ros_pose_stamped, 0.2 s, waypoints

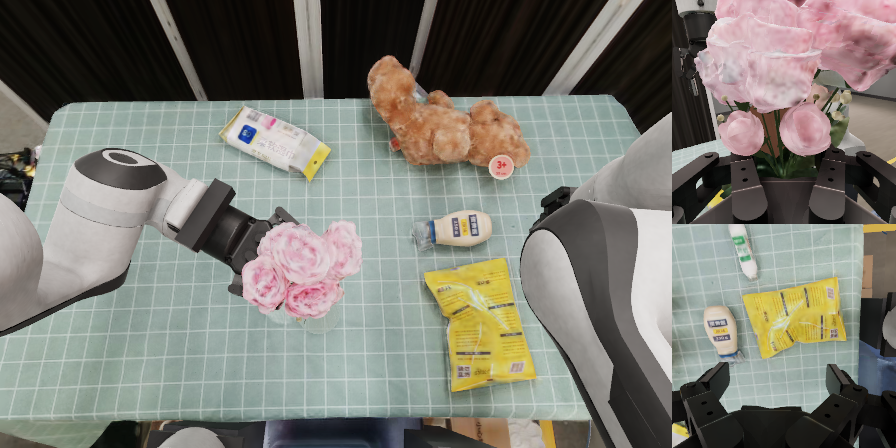R 332 -259 318, 0 0 -100, -100 2 0, 85. L 293 52 304, -40 -91 -6, -91 40 -6, 44. Camera 157 4 858, 36 3 -93, 7 -100 0
right_pose: {position: {x: 0.3316, y: -0.2588, z: 0.3183}, orientation: {x: 0.701, y: -0.713, z: 0.001, w: 0.002}}
right_gripper: {position: 0.0849}
left_pose: {position: {x: 0.2931, y: 0.0519, z: 0.3040}, orientation: {x: 0.379, y: -0.623, z: 0.393, w: 0.560}}
left_gripper: {position: 0.0441}

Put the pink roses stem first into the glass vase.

left_pose: {position: {x: 0.2928, y: 0.0518, z: 0.2828}, orientation: {x: 0.379, y: -0.624, z: 0.393, w: 0.560}}
left_gripper: {position: 0.0042}
